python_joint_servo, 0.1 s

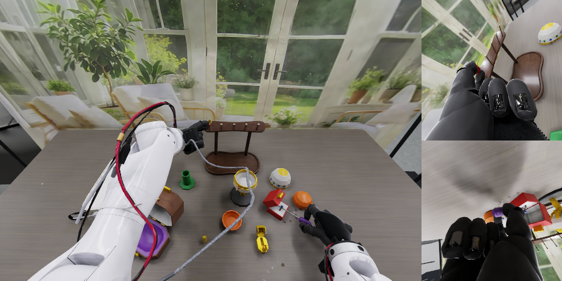R joints -110 -53 75 -98 -34 24 -13, 421 -297 38, 47 51 -72, -74 67 0, 14, tips -12 -138 203, -2 -152 194, -10 -118 108, 4 -115 107, 15 -113 96. L joints 54 -100 -92 -55 -20 43 5, 685 17 212, 70 -64 31, 34 -8 -94, 7, tips -4 148 193, 0 150 177, -8 128 111, 4 125 96, 20 119 86. Camera 167 -8 616, 73 1 -68, 2 -100 0
right.servo_j([-1.919, -0.930, 1.302, -1.705, -0.585, 0.414, -0.228])
right.gripper.move(0.014)
right.move_thumb(-0.012, -0.138, 0.203)
right.move_index(-0.002, -0.152, 0.194)
right.move_middle(-0.010, -0.118, 0.108)
right.move_ring(0.004, -0.115, 0.107)
right.move_little(0.015, -0.113, 0.096)
left.servo_j([0.942, -1.751, -1.601, -0.967, -0.351, 0.756, 0.083])
left.gripper.move(0.007)
left.move_thumb(-0.004, 0.148, 0.193)
left.move_index(0.000, 0.150, 0.177)
left.move_middle(-0.008, 0.128, 0.111)
left.move_ring(0.004, 0.125, 0.096)
left.move_little(0.020, 0.119, 0.086)

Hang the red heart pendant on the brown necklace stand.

right.gripper.move(0.000)
right.move_thumb(-0.012, -0.139, 0.203)
right.move_index(-0.002, -0.153, 0.194)
left.servo_j([0.927, -1.754, -1.611, -0.941, -0.354, 0.752, 0.092])
left.gripper.move(0.000)
left.move_thumb(-0.005, 0.149, 0.193)
